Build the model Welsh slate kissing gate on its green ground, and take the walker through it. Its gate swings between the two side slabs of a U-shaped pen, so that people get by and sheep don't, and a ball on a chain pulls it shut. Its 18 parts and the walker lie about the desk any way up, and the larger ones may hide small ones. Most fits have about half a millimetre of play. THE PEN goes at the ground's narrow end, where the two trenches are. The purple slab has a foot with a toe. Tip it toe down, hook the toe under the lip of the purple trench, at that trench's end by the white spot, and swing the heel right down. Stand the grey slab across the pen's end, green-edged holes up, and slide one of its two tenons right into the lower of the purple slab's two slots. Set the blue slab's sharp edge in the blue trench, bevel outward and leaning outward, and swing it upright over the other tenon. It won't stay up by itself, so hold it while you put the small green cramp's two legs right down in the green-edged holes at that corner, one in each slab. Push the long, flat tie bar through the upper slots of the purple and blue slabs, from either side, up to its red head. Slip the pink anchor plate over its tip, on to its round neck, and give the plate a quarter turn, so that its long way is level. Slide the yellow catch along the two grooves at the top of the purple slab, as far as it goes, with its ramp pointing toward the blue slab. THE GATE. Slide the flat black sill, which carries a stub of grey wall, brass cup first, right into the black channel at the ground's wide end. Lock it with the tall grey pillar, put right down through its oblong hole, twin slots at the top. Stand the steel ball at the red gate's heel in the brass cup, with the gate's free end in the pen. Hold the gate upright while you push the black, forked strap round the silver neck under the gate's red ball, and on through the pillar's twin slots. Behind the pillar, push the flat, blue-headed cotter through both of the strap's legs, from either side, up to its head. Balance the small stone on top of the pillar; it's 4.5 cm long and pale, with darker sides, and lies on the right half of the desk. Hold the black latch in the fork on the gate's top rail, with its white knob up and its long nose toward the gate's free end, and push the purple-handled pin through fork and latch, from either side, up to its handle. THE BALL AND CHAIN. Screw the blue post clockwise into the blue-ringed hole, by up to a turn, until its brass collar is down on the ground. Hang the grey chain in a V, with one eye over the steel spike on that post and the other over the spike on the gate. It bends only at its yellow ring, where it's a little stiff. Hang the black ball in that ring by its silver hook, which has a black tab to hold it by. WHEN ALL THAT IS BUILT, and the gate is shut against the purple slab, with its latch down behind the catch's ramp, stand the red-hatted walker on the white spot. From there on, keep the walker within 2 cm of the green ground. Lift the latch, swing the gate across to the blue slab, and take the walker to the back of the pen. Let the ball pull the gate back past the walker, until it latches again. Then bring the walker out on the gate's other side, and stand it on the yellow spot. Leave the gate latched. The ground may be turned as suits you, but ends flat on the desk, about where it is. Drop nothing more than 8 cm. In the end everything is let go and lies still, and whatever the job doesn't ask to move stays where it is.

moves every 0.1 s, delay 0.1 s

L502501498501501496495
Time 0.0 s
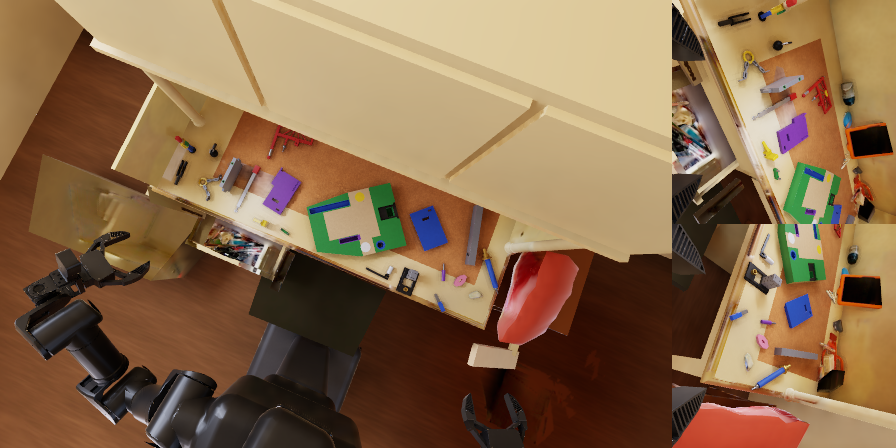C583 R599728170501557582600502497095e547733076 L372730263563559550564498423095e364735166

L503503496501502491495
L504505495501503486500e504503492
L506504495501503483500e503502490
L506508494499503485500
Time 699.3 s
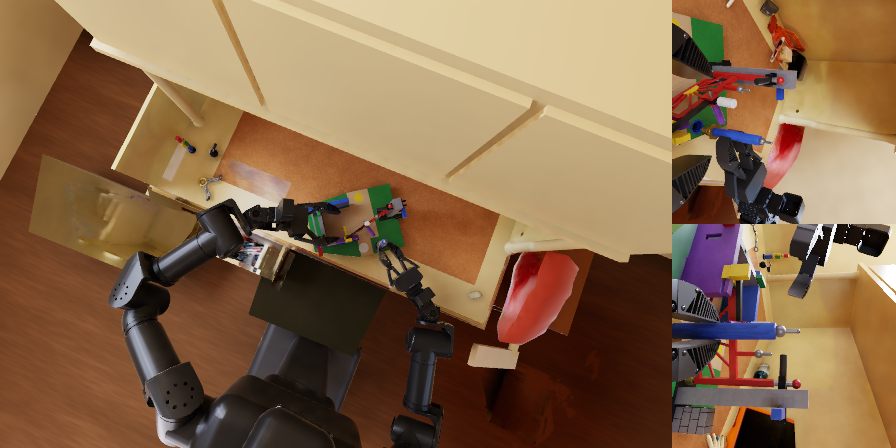C583 R537754264444503583583500556016e555752128 L506735276595530495499486401070e379716228

L499500484496496501500
L498501484496496502500
L498499484496497502500
L499500484497497501500e494504493
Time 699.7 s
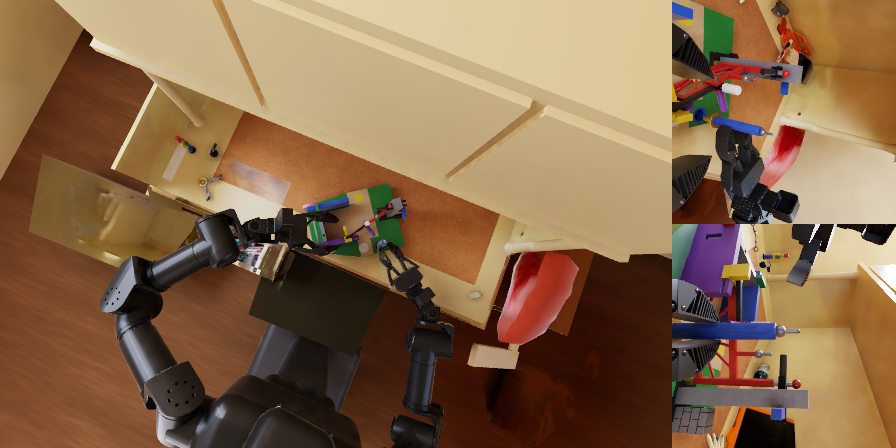C583 R537754264444503583583500556016e555752128 L506734270595531499506480402070e375715225

L500501484497496501500e495505492
L500502483496496501500
L500502484496496501500
L499503484496496502500
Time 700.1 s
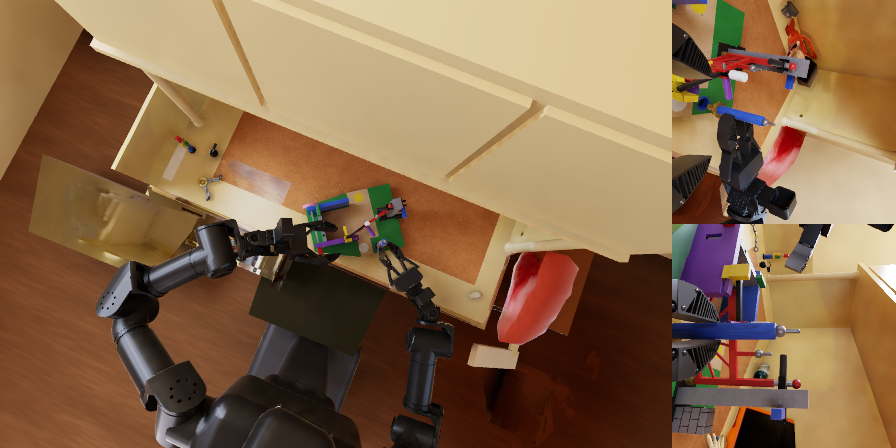C583 R537754264444503583583500556016e555752128 L506734264594533504512476404070e373715223

L499502483496497502500
L500501488497498501500
L500503488497497501500
L500505487497496501500
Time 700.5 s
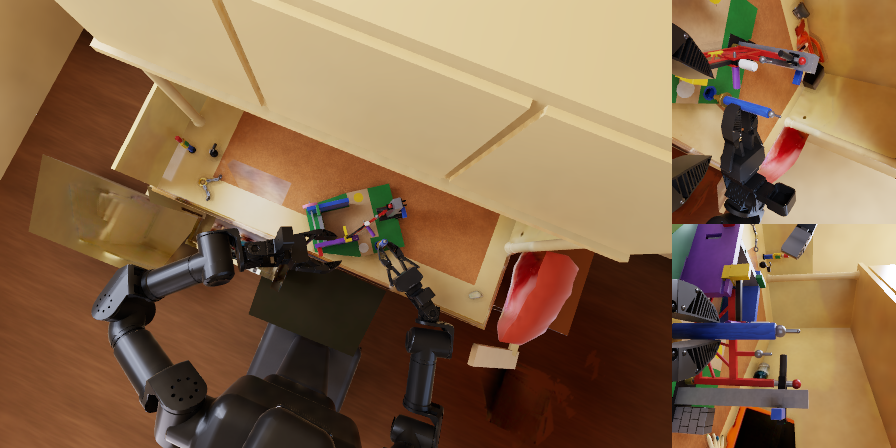C583 R537754264444503583583500556016e555752128 L506735259593535507518471406070e371715221

L501505484496496501500
L501505484496496501500
L501504484496496501500
L501504484496496502500
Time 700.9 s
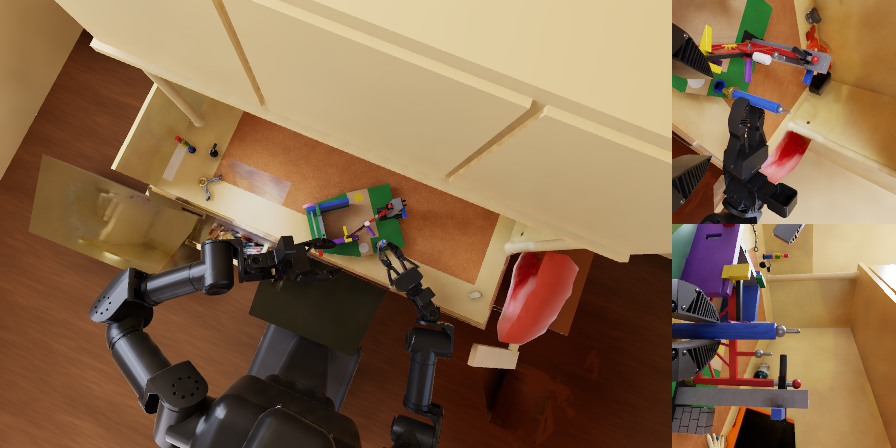C583 R537754264444503583583500556016e555752128 L506737253592537511525467409070e369715220

L501503489498498501500
L502504490497498500500
L502508489496496501500
L503509485496496502500
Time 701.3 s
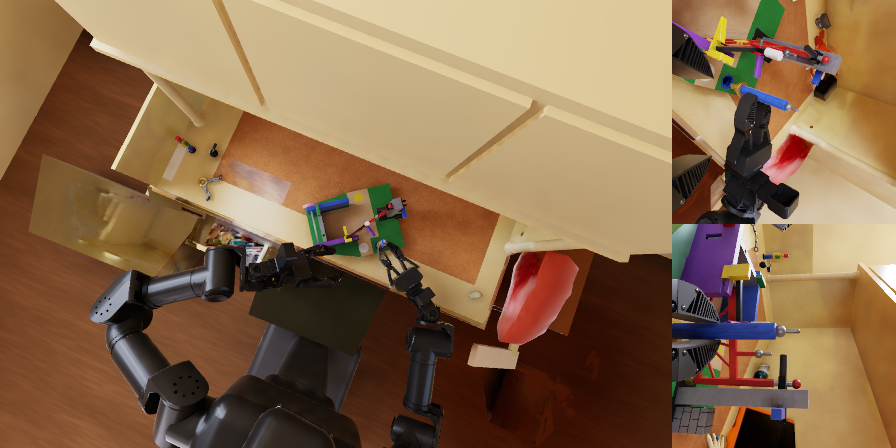C583 R537754264444503583583500556016e555752128 L506738250591539515530463412070e369717218

L503508484495496501500
L503508485495496501500e503513493
L502508487496497501500e503513493
L503508488496496501500
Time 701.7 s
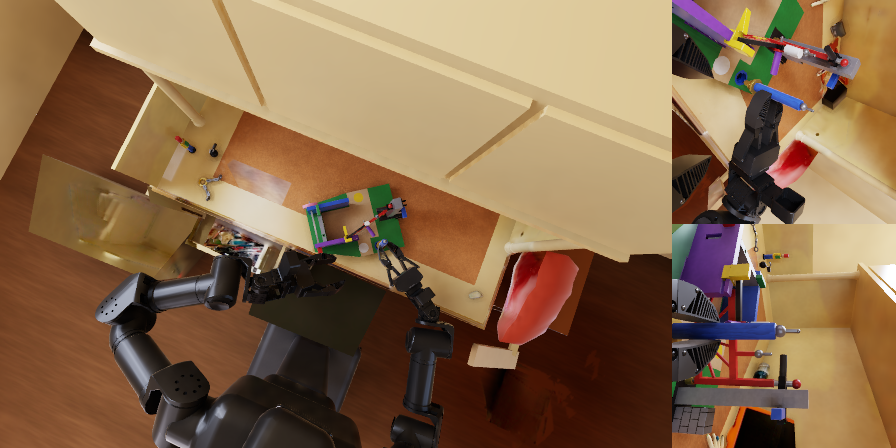C583 R537754264444503583583500556016e555752128 L507742245589542518536459417070e370720217

L503510490495495501500
L504512488495496501500
L504513489495496501500
L505512488495496501500
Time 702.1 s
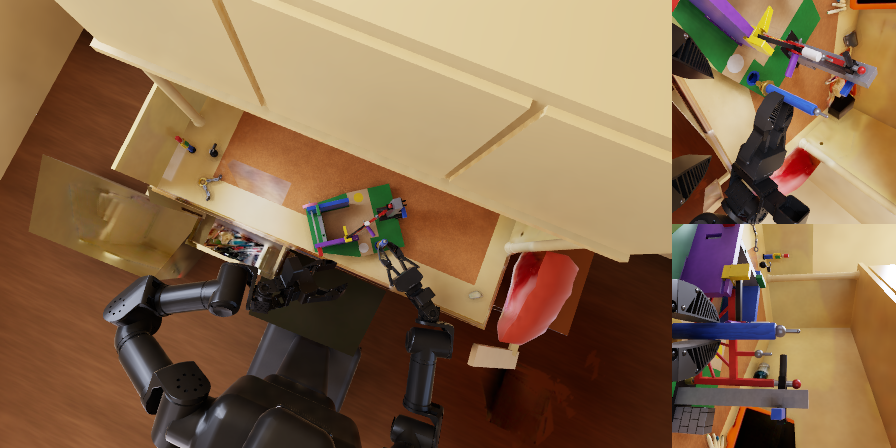C583 R537754264444503583583500556016e555752128 L508746241587545522543455422070e371724215

L503509491496497501500
L503509493496497501500
L504512495495495501500
L504514493495495501500
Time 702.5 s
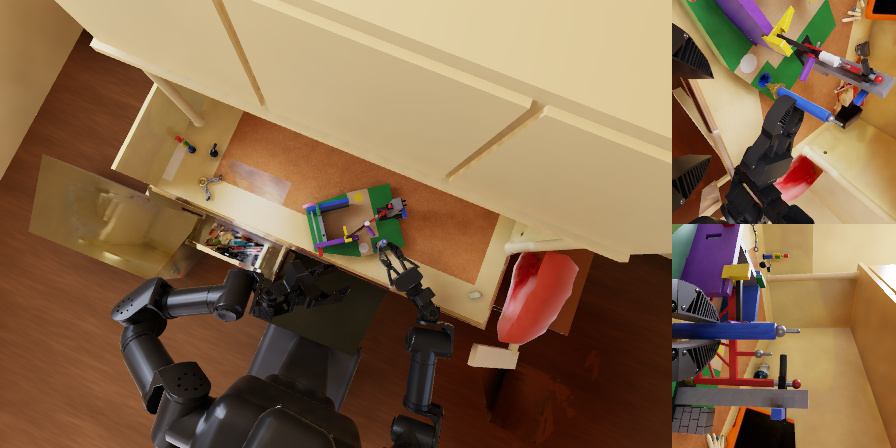C583 R537754264444503583583500556016e555752128 L509750239584548524548451427070e374728213

L503513494495495501500
L503512495496496501500
L503510495496497501500
L503510497496497501500
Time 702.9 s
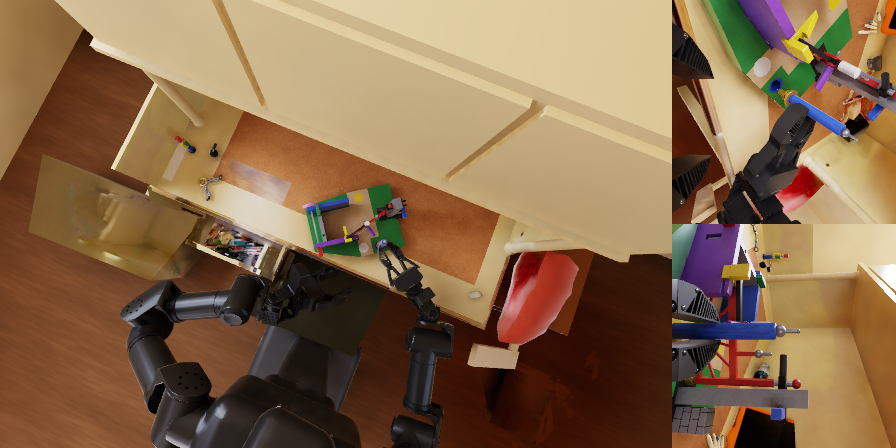C583 R537754264444503583583500556016e555752128 L510755237582550527554448434070e376733211

L503509498496496501500
L502509498497496501500
L502508497497497501500
L502508498497498501500
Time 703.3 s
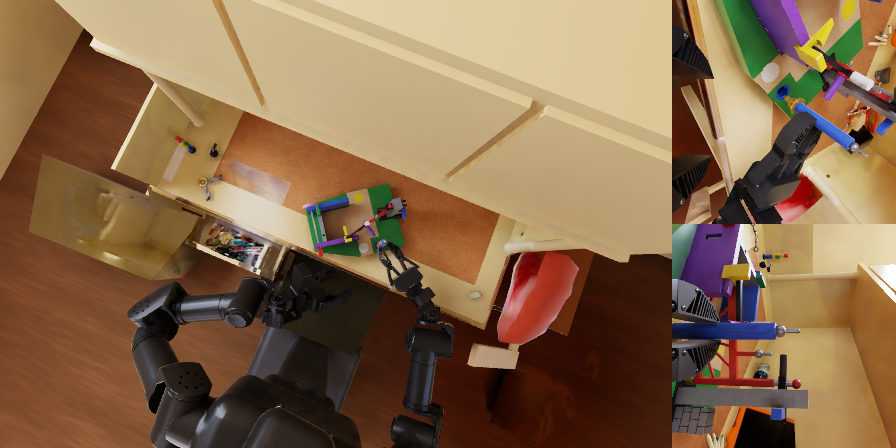C583 R537754264444503583583500556016e555752128 L511758237580553529558446439070e378736209

L502506498497498501500
L501506499498498501500
L502505498498498500500
L501505498e504507493
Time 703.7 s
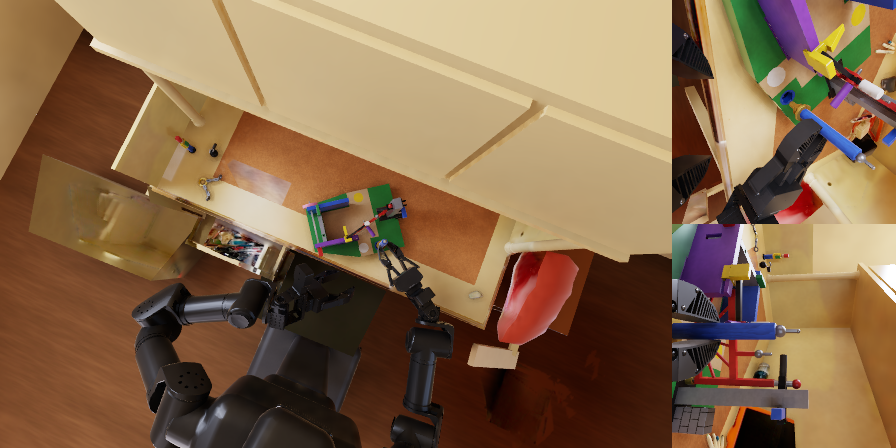C583 R537754264444503583583500556016e555752128 L512760237578555530561445442070e380737208

L501505498498499500500
L500505500
L500504500
L501503500499499501500
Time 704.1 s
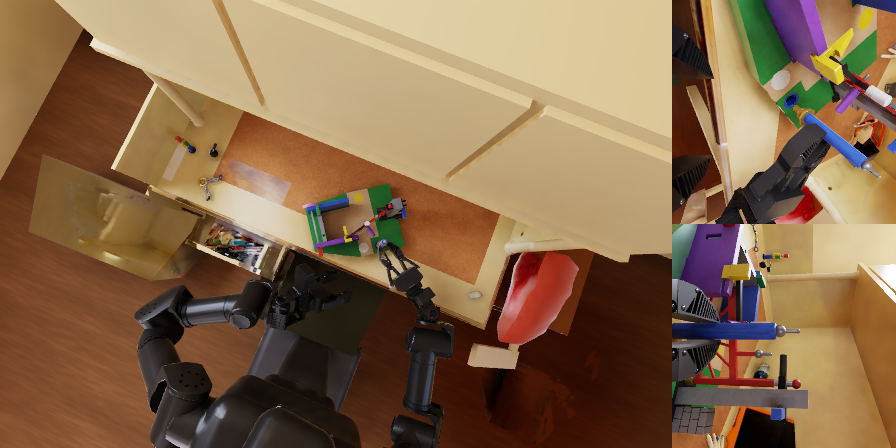C583 R537754264444503583583500556016e555752128 L512762236578555530561444444070e381739207

L501503500
L502503499
L501503499
L501504499499499500500
